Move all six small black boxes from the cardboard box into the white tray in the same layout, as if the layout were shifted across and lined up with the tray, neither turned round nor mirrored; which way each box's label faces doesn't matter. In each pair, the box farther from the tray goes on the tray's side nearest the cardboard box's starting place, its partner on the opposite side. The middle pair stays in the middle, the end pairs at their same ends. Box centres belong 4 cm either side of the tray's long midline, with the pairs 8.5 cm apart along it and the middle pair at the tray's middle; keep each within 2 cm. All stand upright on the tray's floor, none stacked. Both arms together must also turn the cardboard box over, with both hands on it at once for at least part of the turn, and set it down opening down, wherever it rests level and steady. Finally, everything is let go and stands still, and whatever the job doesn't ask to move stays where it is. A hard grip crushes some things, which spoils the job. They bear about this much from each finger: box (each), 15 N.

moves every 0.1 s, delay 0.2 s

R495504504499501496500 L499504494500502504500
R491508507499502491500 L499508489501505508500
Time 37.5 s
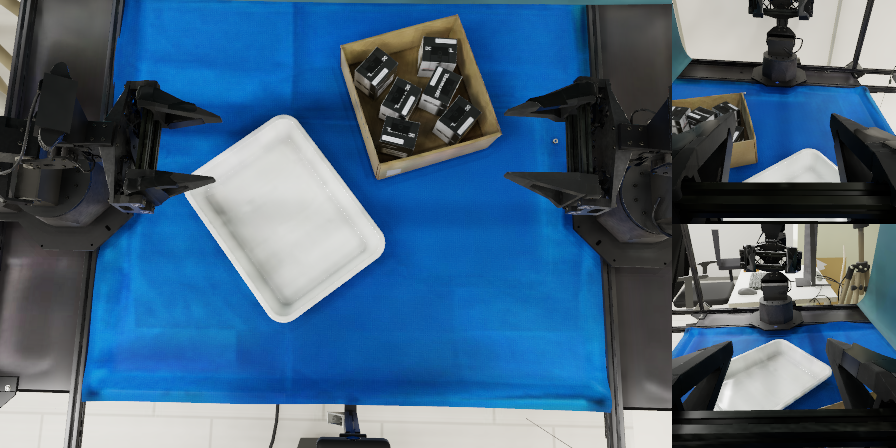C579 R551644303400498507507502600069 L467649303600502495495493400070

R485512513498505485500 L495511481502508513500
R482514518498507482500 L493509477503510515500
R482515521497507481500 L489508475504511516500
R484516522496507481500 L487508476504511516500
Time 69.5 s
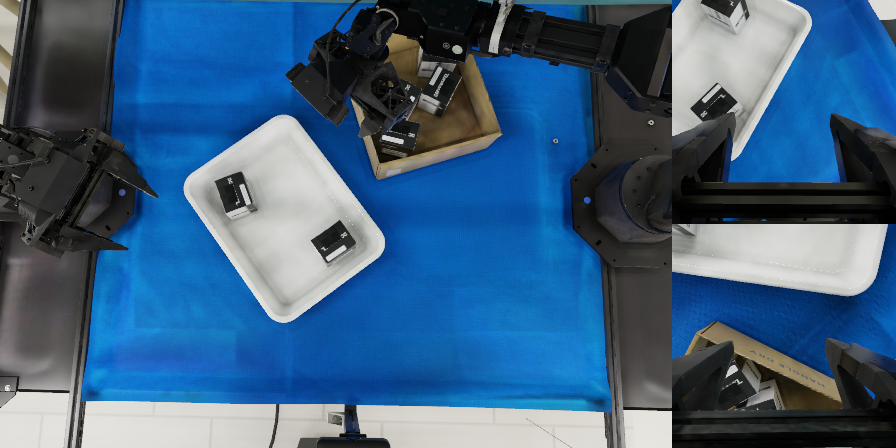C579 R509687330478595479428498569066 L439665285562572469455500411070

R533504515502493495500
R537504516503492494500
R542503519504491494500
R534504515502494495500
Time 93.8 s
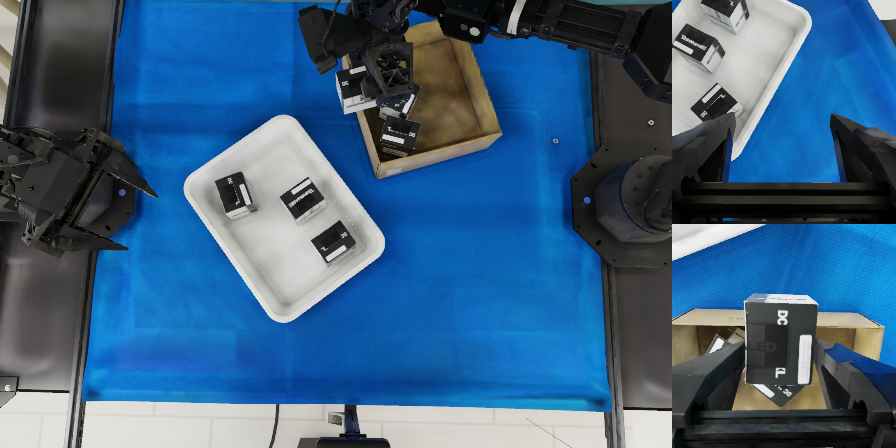C579 R508688339478597491469502595047 L439665285562572469455500411070

R470494484501491503500
R470493483501491504500
R466492481501491504500
R459493476501489503500
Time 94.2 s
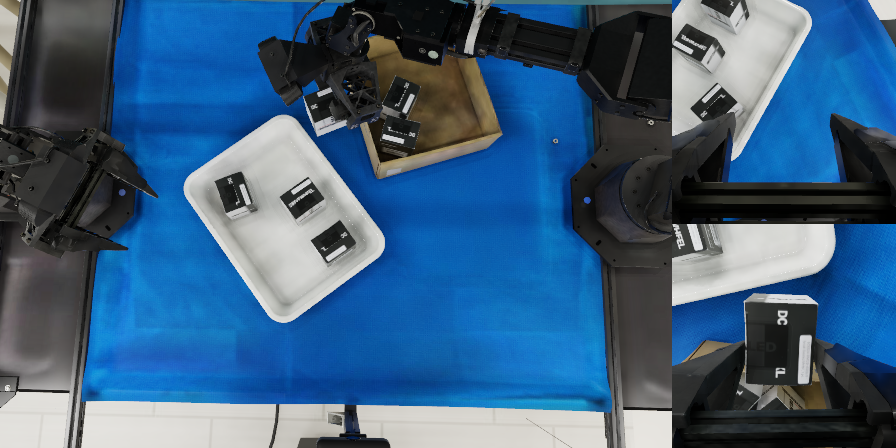C579 R498689333479597488459502591047 L439665285562572469455500411070

R458495473501488503500
R458498472501487503500
R461499475501488504500
R469509480501491504500
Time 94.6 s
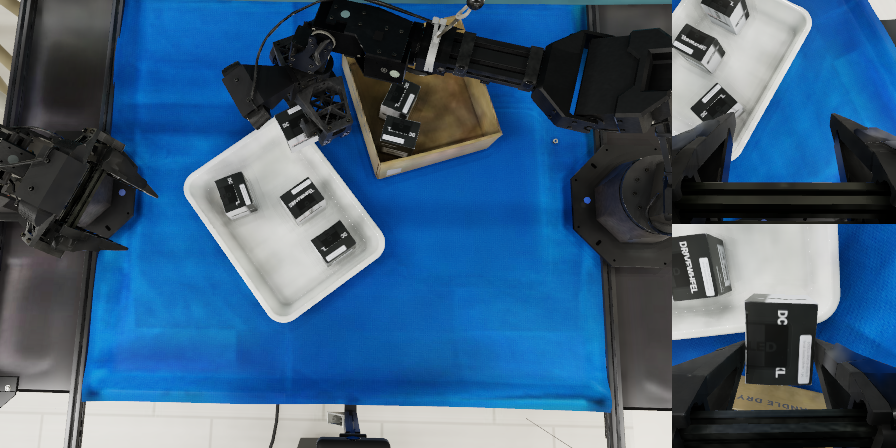C579 R484691325481597485448503585047 L439665285562572469455500411070

R475517484501494504500
R482514490501496504500
R487512494501498505500
R491509497501498505500
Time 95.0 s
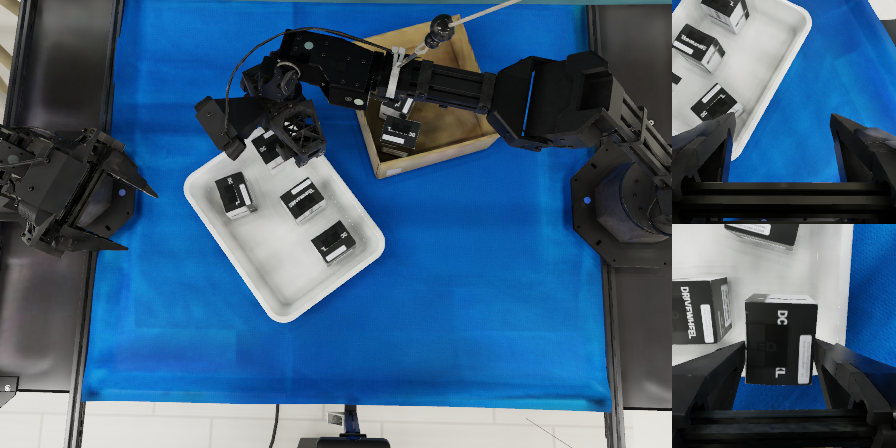C579 R478698321483597485444503582047 L439665285562572469455500411070

R494511497500498504500
R495508496500498503500
R495505497500498503500
R495503497500498503500
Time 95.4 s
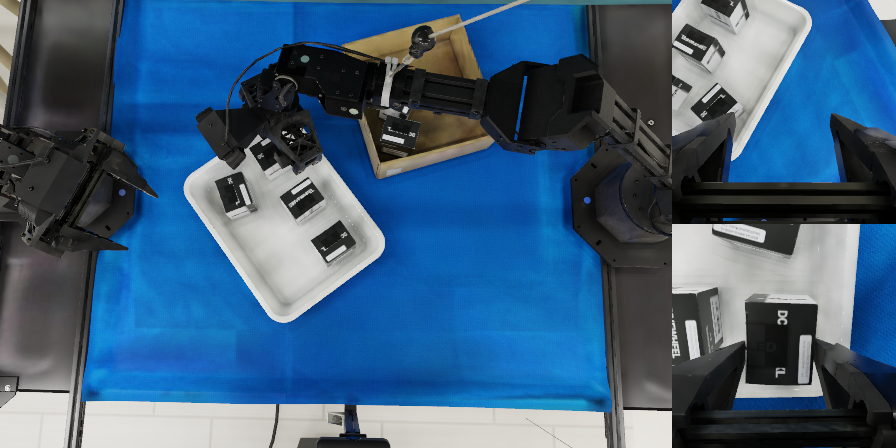C579 R477704320481597485443502582047 L439665285562572469455500411070

R495503497500498503500
R495502497500499503500
R495502498501499503500
R494501497501499503500
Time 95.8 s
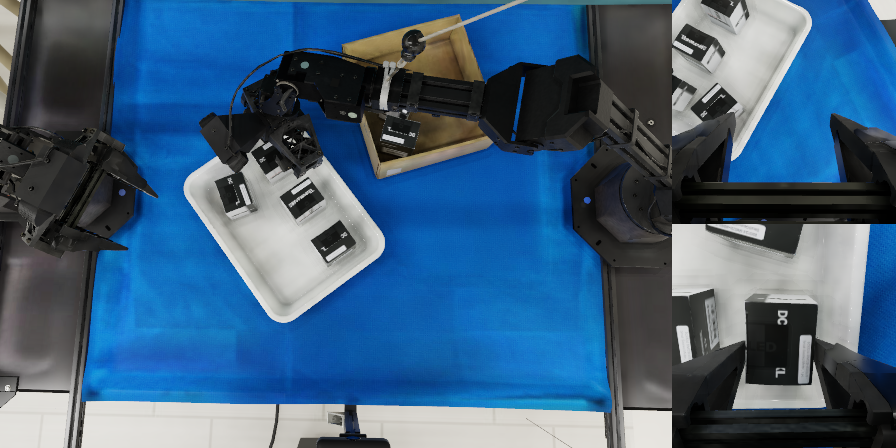C579 R477708320481597484443502582047 L439665285562572469455500411070

R494499497501498503500
R495496497500498503500
R495496497500498503500
R495496497500498503500
